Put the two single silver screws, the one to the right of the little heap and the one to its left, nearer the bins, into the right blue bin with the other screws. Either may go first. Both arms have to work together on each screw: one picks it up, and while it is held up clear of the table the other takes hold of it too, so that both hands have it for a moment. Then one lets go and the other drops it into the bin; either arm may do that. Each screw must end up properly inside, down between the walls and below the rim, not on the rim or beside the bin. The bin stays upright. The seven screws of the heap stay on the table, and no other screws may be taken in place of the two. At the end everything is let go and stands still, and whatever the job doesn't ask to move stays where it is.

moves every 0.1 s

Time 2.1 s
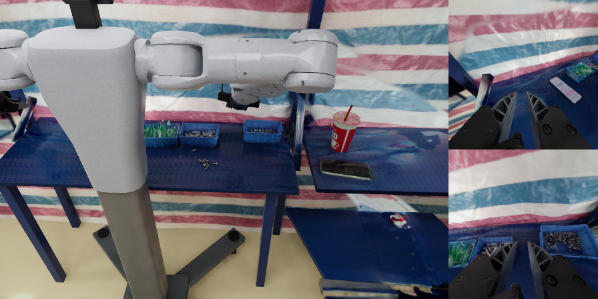C539 R509664510490576565597521491018e544573409 L332652499536557574590500457018e320570388

R466526495489512507500e507518533
R467527487487511505500e505517532
R468527479485509503500e503516531
R470525475484507502500e501515529
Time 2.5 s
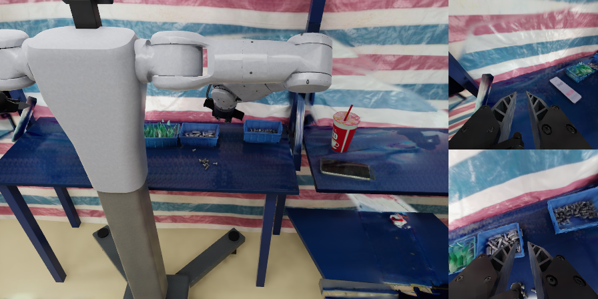C539 R498675503495587549592523469018e546579421 L332652499536557574590500457018e320570388

R473522472484506501500e500514526
R477517473486504500500e499512522
R481513475489502500500e499509518
R486510480491502500500e499506514
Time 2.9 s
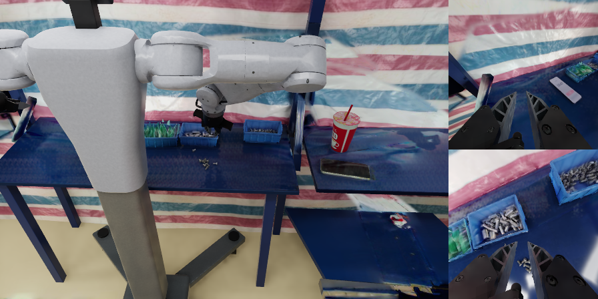C539 R490682492498595532590516459018e546583429 L332652499536557574590500457018e320570388

R492505489495501500500e499504509
R496501497e499502504
R499501498
hold
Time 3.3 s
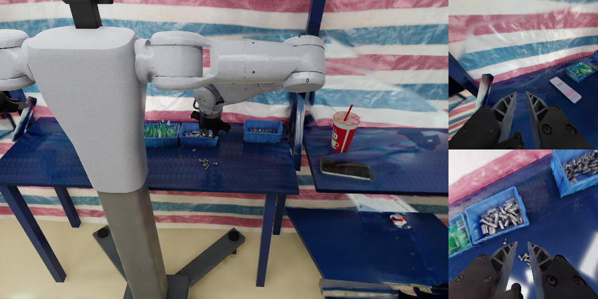C539 R488682490498595530590515458018e546584431 L332652499536557574590500457018e320570388

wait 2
R496502501499501500500e499503507
R484507503498503503500e497508520
R470514504496505505500e493512536
R463517504495506504500e487513550
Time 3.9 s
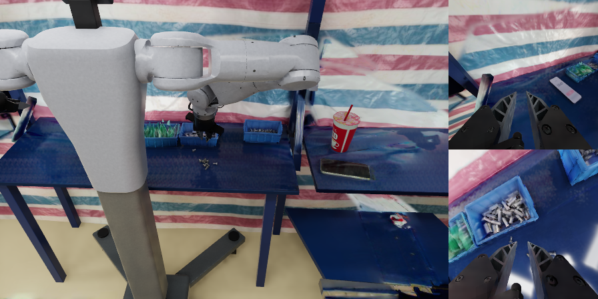C539 R483685491496596526586517452018e545586438 L332652499536557574590500457018e320570388

R463518504495506501500e480511558
R470517503495505498500e475506560
R479515503496504495500e473500554
R489510505498502493500e475497543
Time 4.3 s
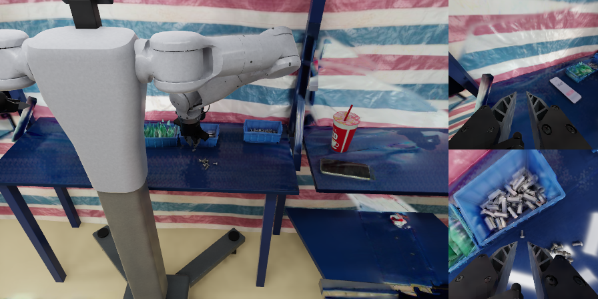C539 R471693491502598519581510442018e536589461 L332652499536557574590500457018e320570388

R495505504499501495500e482497527
R498502503e492498511
R499501502
hold
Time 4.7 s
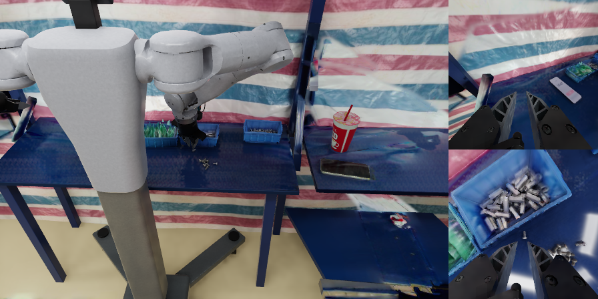C539 R470694492505598518581507441018e532588467 L332652499536557574590500457018e320570388

hold
hold
R501502500500499500500
R502504500500497500500
R502504500500497500500
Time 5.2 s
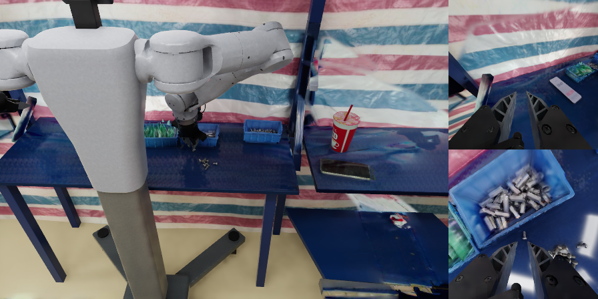C539 R470695492504598518582507443018e532588467 L332652499536557574590500457018e320570388

R502504500500498500500
R502503501500498500500
R503503500
R503503500500498500500
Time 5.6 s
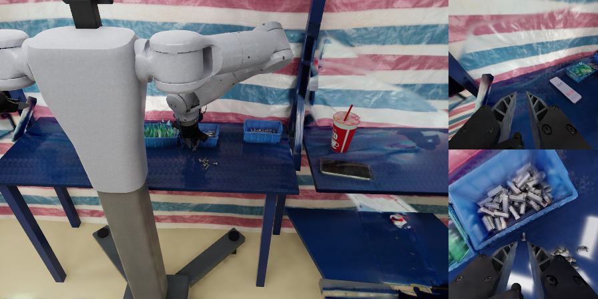C539 R471696492504598518583507445018e532588467 L332652499536557574590500457018e320570388

R502503500
R502503500
R501503501
R501504500
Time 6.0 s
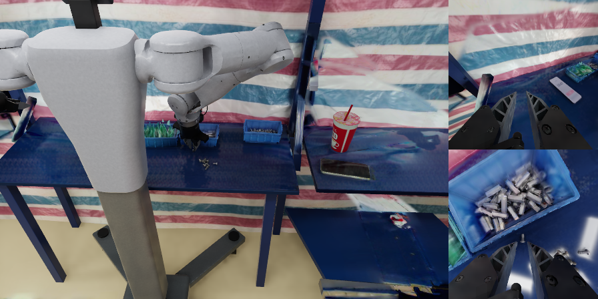C539 R472697493503598518584507446018e532588467 L332652499536557574590500457018e320570388

R500504500
R500504500
R500503500
R500503500
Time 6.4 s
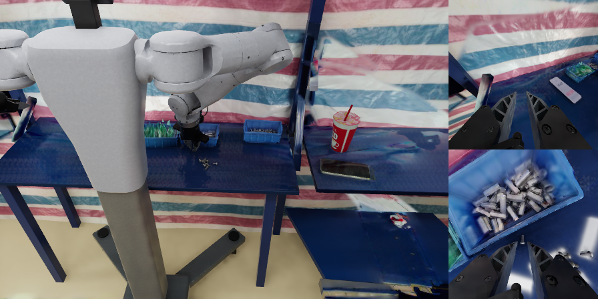C539 R472698493503598518584507446018e532589467 L332652499536557574590500457018e320570388

R500503500
R500502500
hold
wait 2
R500500499500499500494
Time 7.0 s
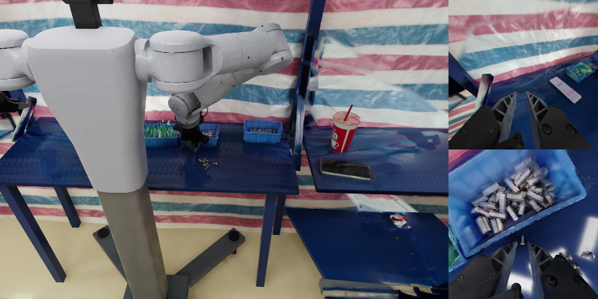C539 R472699493503598518584507446017e532589467 L332652499536557574590500457018e320570388

R500500499500500500494
R500500500500500500492
R499500500500500500493
R499500500500500500495
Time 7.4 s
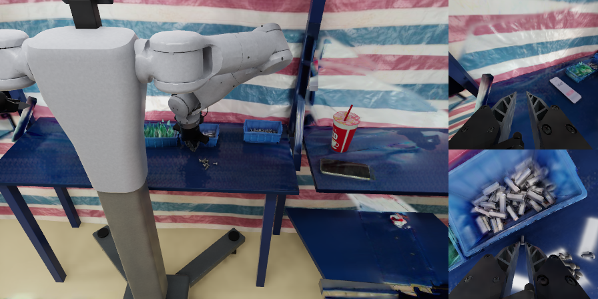C539 R472699493503598518584507447009e531589467 L332652499536557574590500457018e320570388

R500500500500500500495
R500500500500500500495
R500500500500500500504
hold
hold
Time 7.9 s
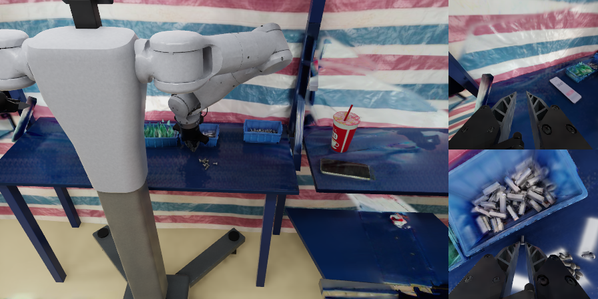C539 R472699493503598518584507447009e531589467 L332652499536557574590500457018e320570388

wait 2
R501499501501499500500e500499500
R502497503505495499500e500494501
R503493505509491498500e500489503
R502489506511487499500e499483504
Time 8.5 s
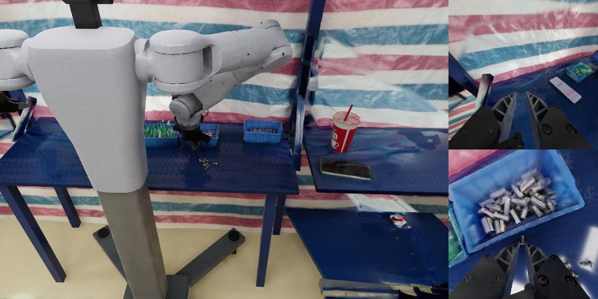C539 R472697494502596528589510456009e531586468 L332652499536557574590500457018e320570388

R500485507513484499500e499479504
R500481505514483499500e499476503
R497479501513482501500e500474502
R495477497512482502500e500474500
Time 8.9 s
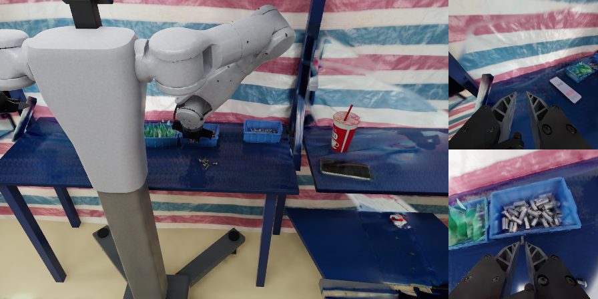C539 R471690496492589546597517484009e531577469 L332652499536557574590500457018e320570388

R495477495510484502500e500475499
R495479493508487502500e500479498
R495483494506491502500e500484498
R497489495503495502500e500490499
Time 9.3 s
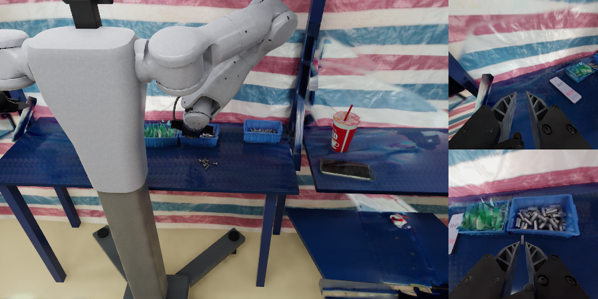C539 R469683493482583552598521502009e531570468 L332652499536557574590500457018e320570388

R499495499e500495499
R500498501
hold
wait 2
R498497502502497500500e497497504
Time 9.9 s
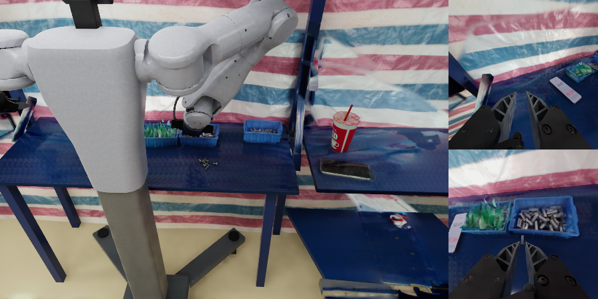C539 R469682493480583553598521503009e531569468 L332652499536557574590500457018e320570388

R494493507507489500500e489490511
R490488510512479499500e479481519
R491483509515470498500e470472523
R493479502515465497500e463465523
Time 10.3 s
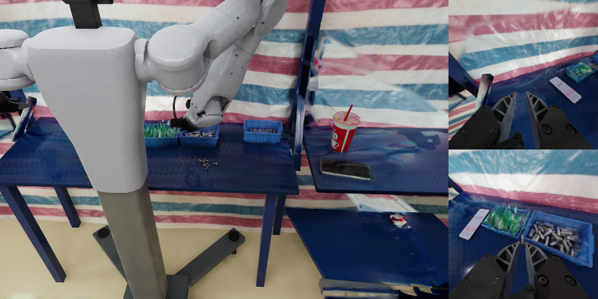C539 R464677496463573557592520534009e524562474 L332652499536557574590500457018e320570388

R500479495513464495500e459463519
R506481489509466494500e460465513
R511484488505472494500e466470508
R510490492503483495500e478481504
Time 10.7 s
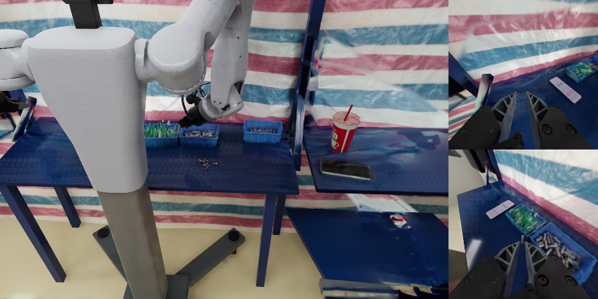C539 R464668490441569542563508577009e509548480 L332652499536557574590500457018e320570388

R507496499502493497500e490492501
R503499501
hold
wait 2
R498498500500496499500e493496501
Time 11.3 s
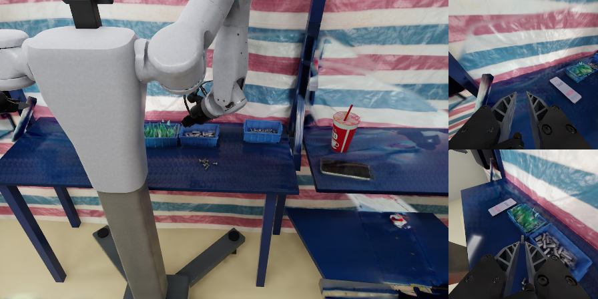C539 R465667490440569539560506580009e505546481 L332652499536557574590500457018e320570388

R493495499501483496500e475486504
R491492498501470490500e455477505
R496492498500464486500e442472502
R501491499500467485500e443476498
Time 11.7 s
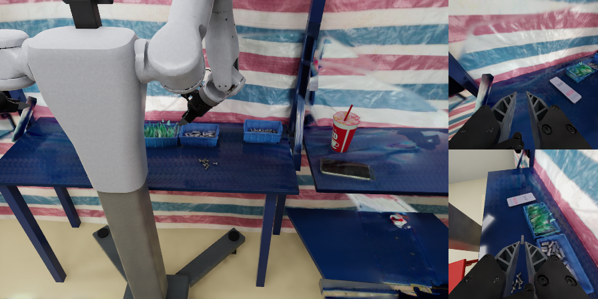C539 R463664488439578513523502597009e490538482 L332652499536557574590500457018e320570388

R505494500501478488500e460484496
R502497501501491495500e482493498
hold
hold
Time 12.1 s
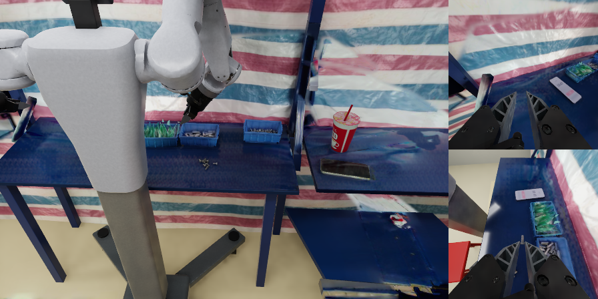C539 R464663488444582506510500599009e482535481 L332652499536557574590500457018e320570388

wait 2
L502500501e499500501
L507501505499501497500e495501507
L515503510498502494500e490502515
L522506515496502492500e485503523
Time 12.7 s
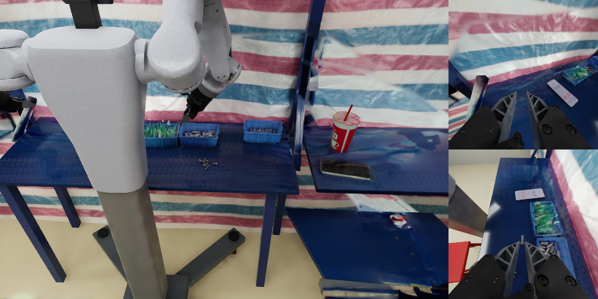C539 R464663488444582506510500599009e482535481 L336653501540556573590493456018e317571392

L530508519495503489500e482505530
L539510521494505487500e480507537
L546513521492505486500e480509544
L554514519490506485500e482510549
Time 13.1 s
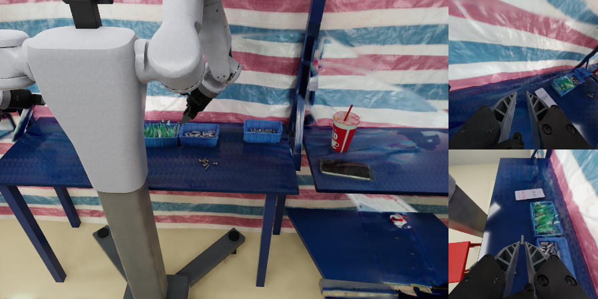C539 R464663488444582506510500599009e482535481 L350656509552553567585475454018e310573405

L562515517488507483500e485513555
L569515514486507483500e489516559
L575515508484508483500e494518561
L580514502483509483500e500520563
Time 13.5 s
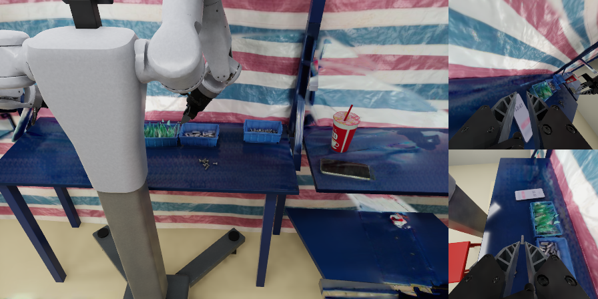C539 R464663488444582506510500599009e482535481 L378661515570550551571445456018e306579428

L582512496482510484500e507522563
L584510489481510485500e513523561
L583506485481510486500e518522559
L582504478480510487500e523523555
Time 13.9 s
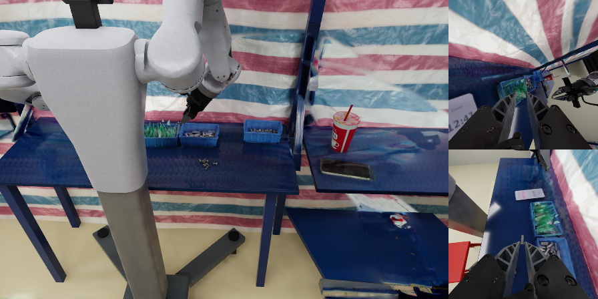C539 R464663488444582506510500599009e482535481 L415664511587541525548417470018e312589455

L577503471480511489500e527523549
L572499468482511490500e529521543
L565496468483509491500e530519537
L557495468484509492500e529517531
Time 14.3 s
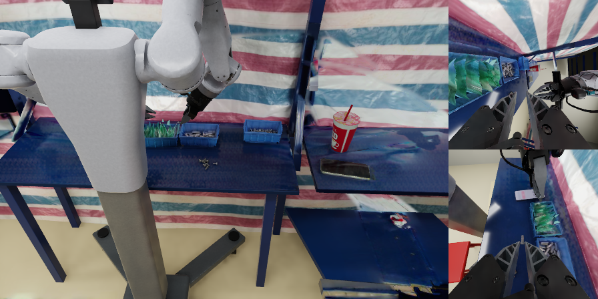C539 R464663488444582506510500599009e482535481 L443663498595532503532406489018e323597472

L548495469487508494500e527515525
L538495475490506496500e523511519
L527496480492505497500e517508513
L515498488495504498500e510505507
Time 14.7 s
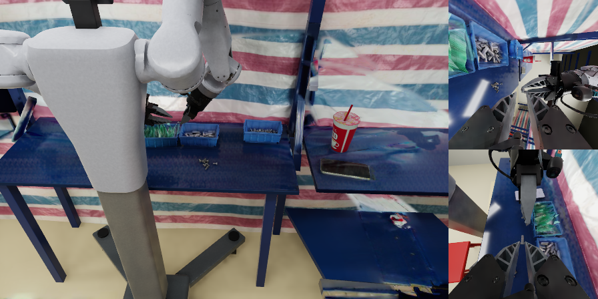C539 R464663488444582506510500599009e482535481 L457661489596526492526404499018e331601479

L506500495e504502503
hold
hold
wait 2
L502500500
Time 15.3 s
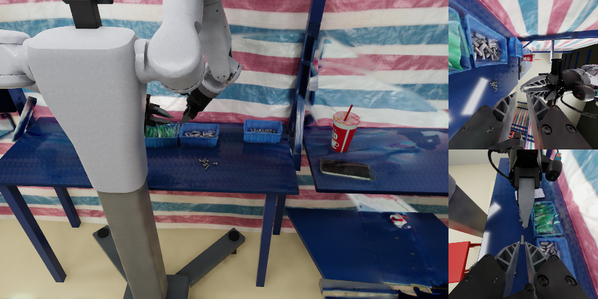C539 R464663488444582506510500599009e482535481 L458661488596526490526403501018e333602480

L503500500
L504501500
L504501500
L504501500
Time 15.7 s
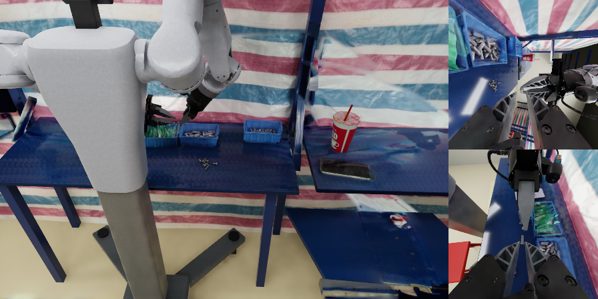C539 R464663488444582506510500599009e482535481 L460662488596525490526403501018e334602481

L503501501
L504501501
L504501500
L504501500
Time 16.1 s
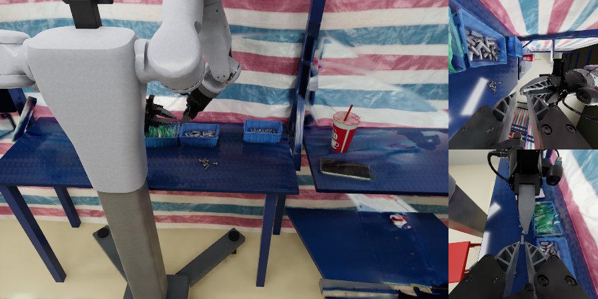C539 R464663488444582506510500599009e482535481 L461662488596525490526403501018e335603481

L504501500
L504501500
L504501500
L502500500500499500494
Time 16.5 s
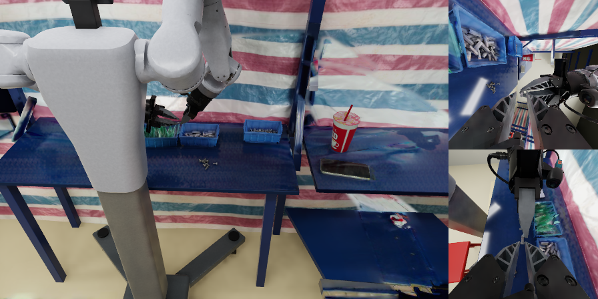C539 R464663488444582506510500599009e482535481 L462662488596525490526403501018e336603482

L501500500500499500494
L500500499500500500492
L500500500500500500493
L500500500500500500495
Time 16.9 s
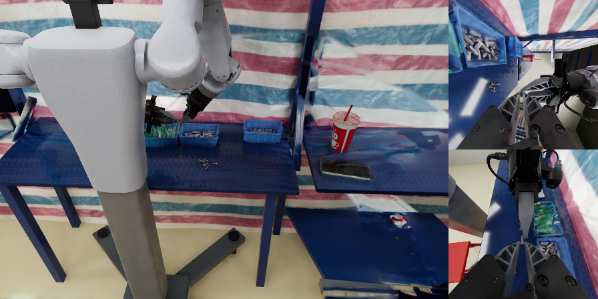C539 R463663488444582506510500599009e482535481 L463662488596525491526403501004e336604482

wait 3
L500499500500500500504
L500499500
hold
L500500500
hold
L499499500500500500514
L499499500500500500514
L500500500500500500510
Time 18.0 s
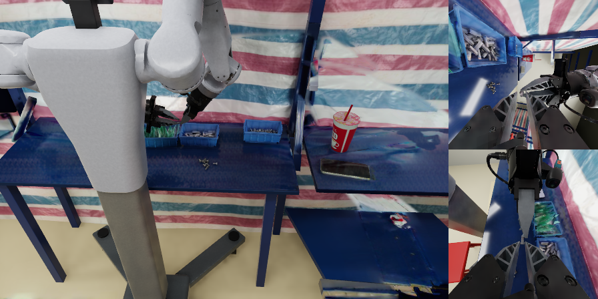C539 R464663488444582506510500599009e482535481 L462662488596525491526403501015e336604481

hold
hold
hold
R508504504500500497500e500502501
R530515513500500491500e500508506
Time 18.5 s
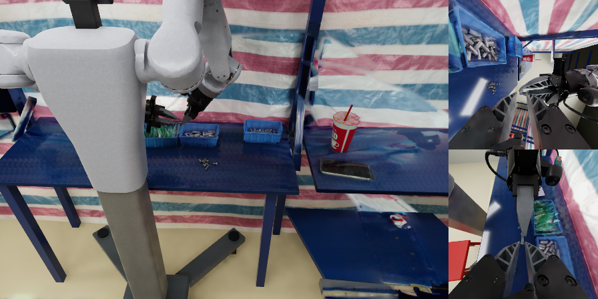C539 R466665489446584506510500599009e482536482 L463662488596525491526403501017e336604481

R560528524499500482500e500516512
R586535531499501475500e500524516
R601533535499501471500e500529517
R609526533497501469500e500531517
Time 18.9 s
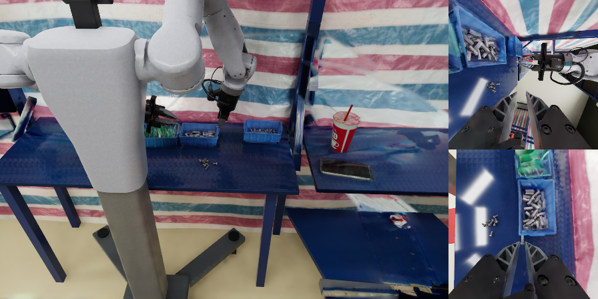C539 R497676500475597504511498599009e482544487 L463662488596525491526403501017e336604481

R605516532497501470500e500531515
R591506528498500473500e500528512
R570500522498500479500e500523509
R542499514499500487500e500515505
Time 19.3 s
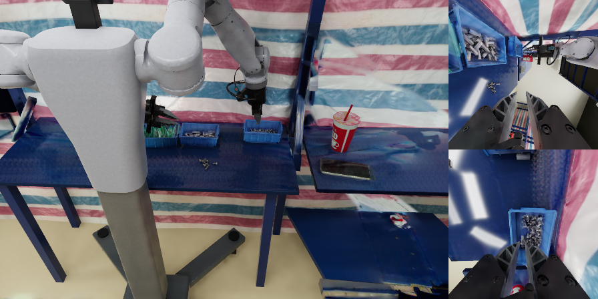C539 R535680512514599501511498599009e482555492 L463662488596525491526403501017e336604481

R517500506500499495500e500507502
R504500500
R503499500
R502499500
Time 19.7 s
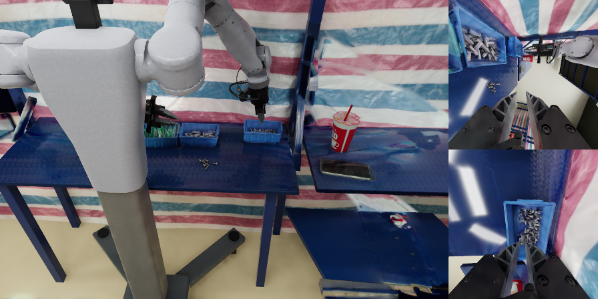C539 R538680512517599501511498599009e482557492 L463662488596525491526403501017e336604481

R502499500
R502499500
R502499500
R502499500
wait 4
R499512502e504508502
R496534505e511522505
R493541503e514527505
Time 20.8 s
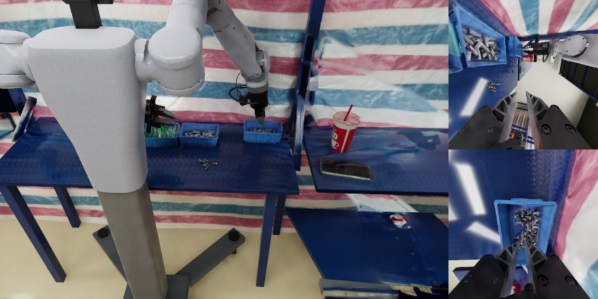C539 R538687514518598501510497599009e484560493 L463662488596525491526403501017e336604481

R495524498e508516503
R499507498
hold
hold
hold
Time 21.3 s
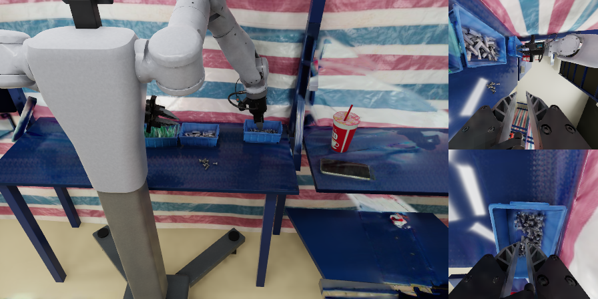C539 R537691514517599500510498599009e486564494 L463662488596525491526403501017e336604481

R499501500500501500514
R499500500500501500509
R499500500500500500505
hold
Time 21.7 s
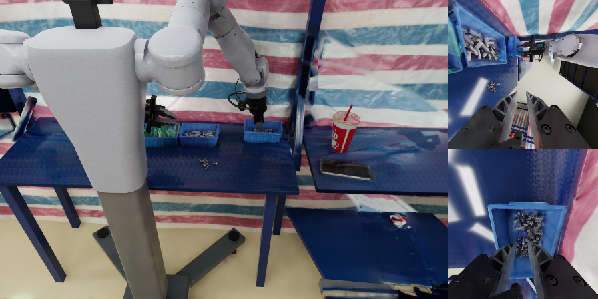C539 R537691514517599501511497599018e486564494 L463662488596525491526403501017e336604481

hold
hold
R496491497e497490498
R488471490500502502500e491470493
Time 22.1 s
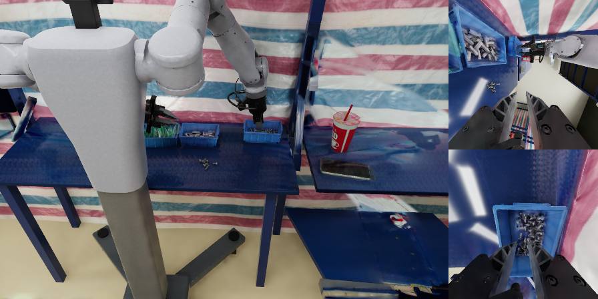C539 R536688512516599500512498599018e485561493 L463662488596525491526403501017e336604481

R483455485501504503500e486456488
R487460487501503502500e487462488
R494479494e493481493
R499494499
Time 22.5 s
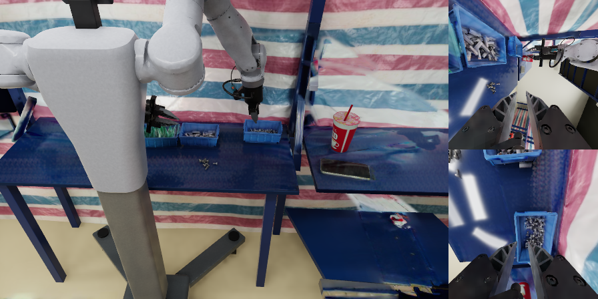C539 R531677509514599501515497599018e481550490 L463662488596525491526403501017e336604481

hold
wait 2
R496502495500501501500e500499499
R483508483501502504500e501497498
R465515468501504507500e502494497
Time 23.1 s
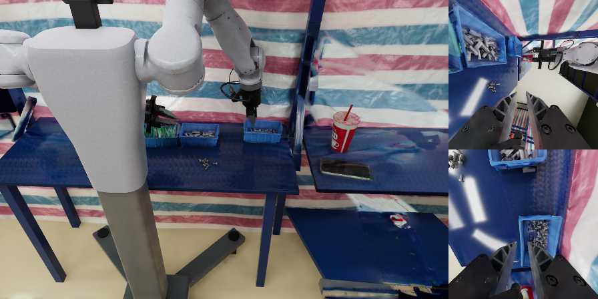C539 R527679504511599502517496598018e481549489 L463662488596525491526403501017e336604481

R450517453500506510500e502492496
R441514446500507511500e502491495
R439508443500507510500e502490495
R444502447500505509500e503491495
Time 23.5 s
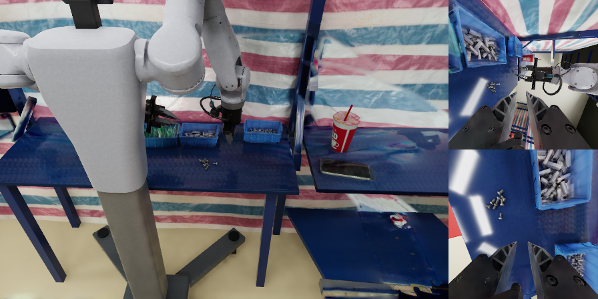C539 R504684484497600503526498597018e482546488 L463662488596525491526403501017e336604481

R455497456499504508500e502493496
R472496472499503505500e502495497
R488498489e501497498
R496500498
